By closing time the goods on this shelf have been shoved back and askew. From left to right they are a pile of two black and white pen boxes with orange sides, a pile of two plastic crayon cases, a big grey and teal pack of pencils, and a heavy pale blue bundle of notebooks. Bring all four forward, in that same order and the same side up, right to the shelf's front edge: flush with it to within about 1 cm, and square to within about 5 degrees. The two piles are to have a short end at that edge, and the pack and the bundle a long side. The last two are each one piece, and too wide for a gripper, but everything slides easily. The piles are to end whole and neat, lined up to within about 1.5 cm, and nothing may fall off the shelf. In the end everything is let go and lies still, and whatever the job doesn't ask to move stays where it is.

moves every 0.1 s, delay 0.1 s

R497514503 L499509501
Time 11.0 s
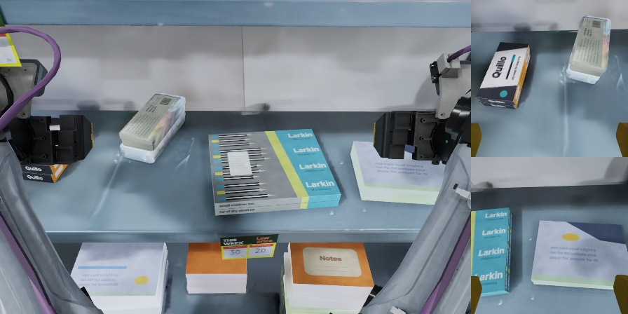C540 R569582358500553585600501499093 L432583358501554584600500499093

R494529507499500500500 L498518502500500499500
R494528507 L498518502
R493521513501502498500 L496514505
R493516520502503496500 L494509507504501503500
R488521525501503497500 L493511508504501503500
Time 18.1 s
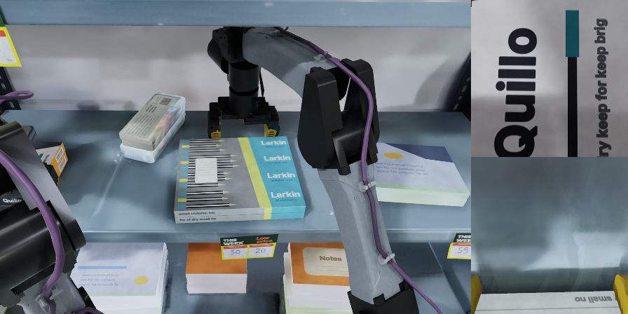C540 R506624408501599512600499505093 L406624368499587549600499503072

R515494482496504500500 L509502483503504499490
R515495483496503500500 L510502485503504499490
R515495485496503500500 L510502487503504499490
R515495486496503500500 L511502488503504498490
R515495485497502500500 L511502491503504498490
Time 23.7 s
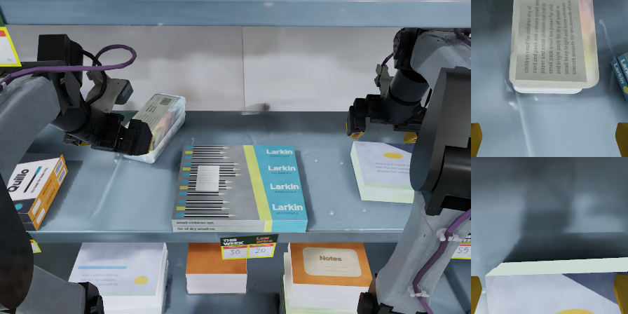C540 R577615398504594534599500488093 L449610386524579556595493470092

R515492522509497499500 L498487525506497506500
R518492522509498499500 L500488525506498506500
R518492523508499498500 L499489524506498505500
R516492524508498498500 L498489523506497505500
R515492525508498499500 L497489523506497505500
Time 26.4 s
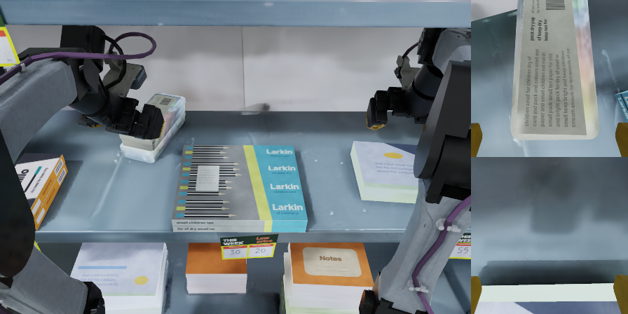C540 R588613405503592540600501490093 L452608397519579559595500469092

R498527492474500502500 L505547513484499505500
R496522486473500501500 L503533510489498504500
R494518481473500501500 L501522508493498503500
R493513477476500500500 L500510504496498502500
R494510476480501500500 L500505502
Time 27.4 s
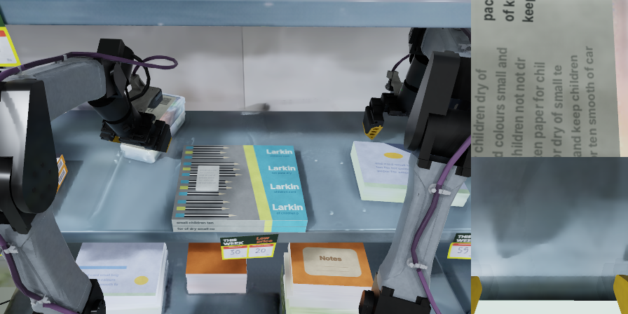C540 R589622406499599510600502490093 L454623402515589544595499470074

R493506434473496500500 L501499475498496500490
R492506427474494499500 L501500455498490500490
R492501424476492499500 L502500436498485500490
R491501419475491499500 L502500426498481500490
R491502418474491500500 L500501427498478500490
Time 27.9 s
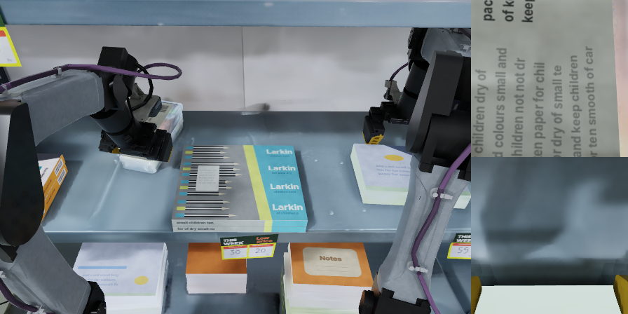C540 R587624399499600504600501494093 L456623391511589545597499477074

R493503424475494500500 L496501430499479500490
R495503429475496500500 L493501432500480500490
R497503435476497500500 L490503440500485501490
R497504439476498500500 L489504449500489501490
R497504441476499500500 L488505464500491501490
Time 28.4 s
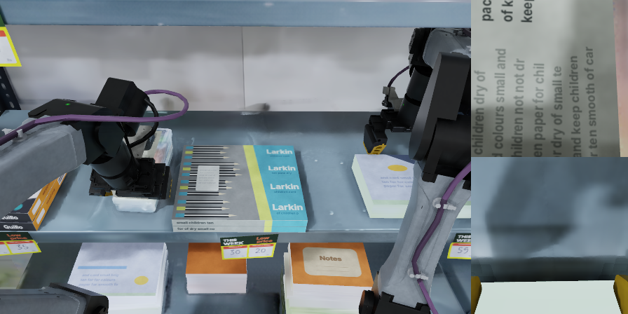C540 R586623393500600503600500499093 L457623365504589545600499494074

R497504441476499500500 L489505473500493501490
R497504441475499500500 L491504484500495502490
R498504441475499500500 L492504489500496502490
R498504441475499500500 L493504493501497502490
R497504441475499500500 L493504494501498502490
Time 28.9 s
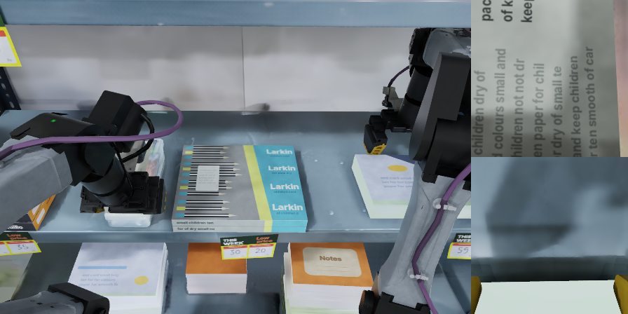C540 R586623392500600503600500499093 L456623358502589545600499498074

R497504441475499500500 L493504494
R498504441475499500500 L493504494
R498504441475499500500 L495504495
R497504441475499500500 L496503496
R497504441475499500500 L497504498
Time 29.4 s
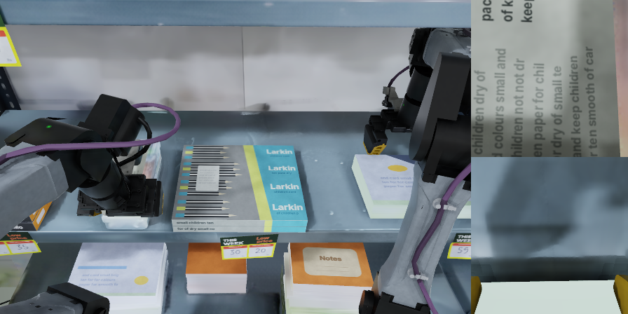C540 R586623392500600503600500499093 L455623357501589546600500499074

R498504441475499500500 L498504498
R498504441475499500500 L498504498
R498504441475499500500 L498504498
R497504441475499500500 L498504498
R498504430475499500500 L499504498498500501520
R498505419475499500500 L499503498498500501520
R498505413475499501500 L499489498502500501517
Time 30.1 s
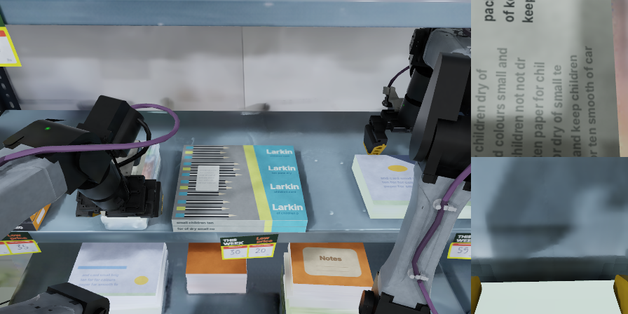C540 R586623392500600505600500499093 L454624357500589546600500500083

R498506411473499501500 L501470499507500499500
R497506422473499501500 L502451499512501498500
R495506432473499501500 L503433500517500497500
R494506437474499501500 L503434494515500497500
R494507438474499501500 L501443487509499498500
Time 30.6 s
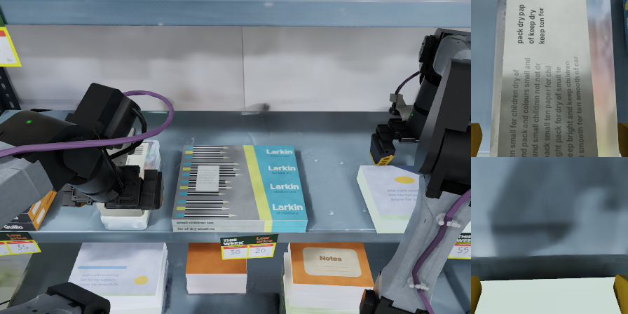C540 R587622384501600505600499499093 L454613357499583556600502499092

R494507438474499501500 L499466487504498499500
R494507438474499501500 L497480491
R495503457481499502500 L498491495
R495500476488500502500 L499491497
R496497494495500502500 L501490499501500497500
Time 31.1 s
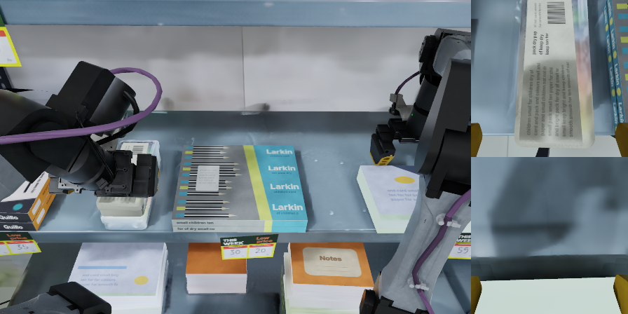C540 R587622384501600505600499499093 L454603353498580560600503500092

R497494512501500502500 L503489499502500497500
R497492512506500501500 L503490500502500497500
R496491506510500502500 L504493500501501497500
R495489500514501502500 L502497500
R493485497518500502500
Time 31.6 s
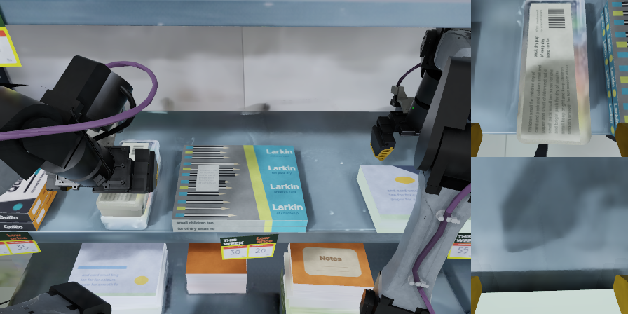C540 R588621389501599511600499499093 L454601353499579561600501501092

R495480495521500501500 L503500500
R496479498523500501500 L503500500
R496480498523500501500 L502500500
R496482498523499502500
R496479489521499502500
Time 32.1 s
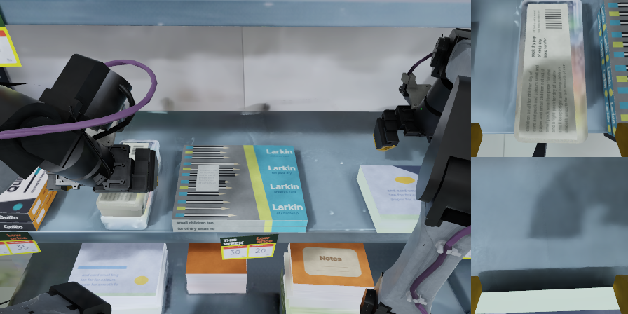C540 R587614389501593537600500498093 L454601353500579561600500500092

R497476482519499501500
R496482484513498501500
R494490490508498501500
R493500496503497501500
R494506496
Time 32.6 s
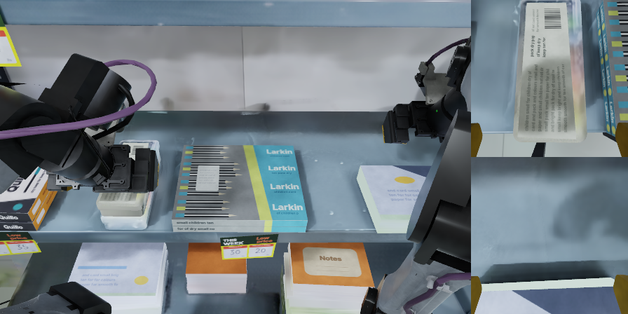C540 R588606385502584554600500497093 L454601353501579561600500500092

R495506495
R495506495
R495503495
R497498497
R498496498
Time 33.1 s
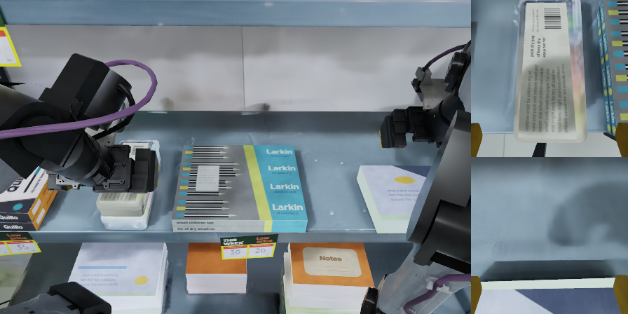C540 R587608385500585553600501499093 L454601353500580561600500499092

R499498499
hold
R500502500
hold
hold
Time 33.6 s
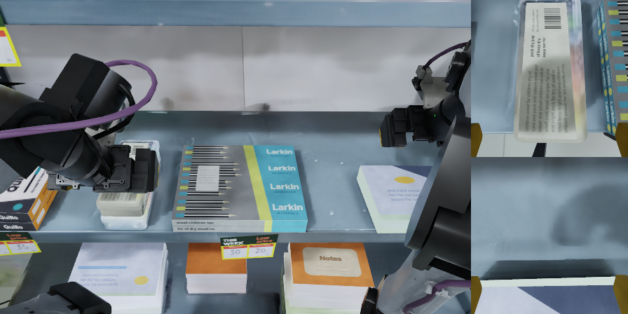C540 R586607384500584555600501499093 L454601353500580561600500499092

hold
hold
hold
hold
hold
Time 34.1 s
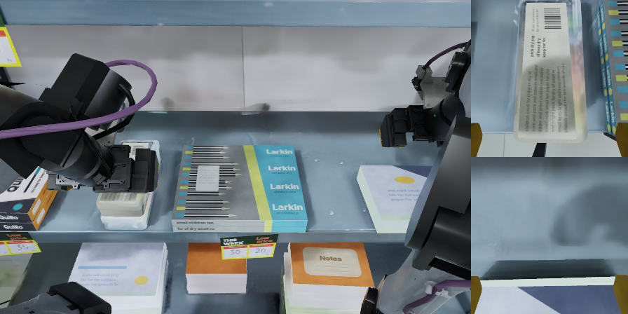C540 R586607384500584555600501499093 L454601353500580561600500499092

hold
hold
hold
hold
hold
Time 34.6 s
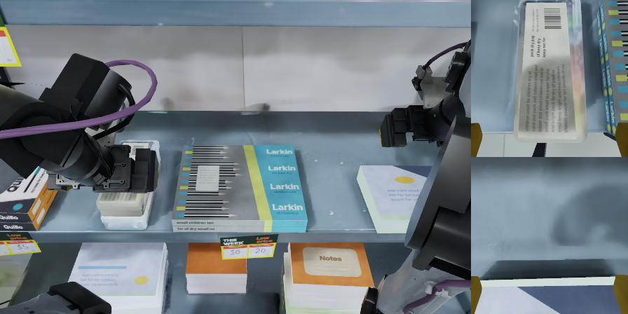C540 R586607384500584555600501499093 L454601353500580561600500499092

done
